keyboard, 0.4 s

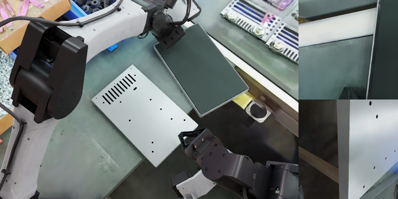R 58 653 148, -51 68 53, -48 -73 48, 78. L 21 682 486, 26 88 41, 58 20 -79, 0. Camera 697, -5 92 38, 100 6 0

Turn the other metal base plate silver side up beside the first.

R> x1 L> a24 r31 s24 k1 q1
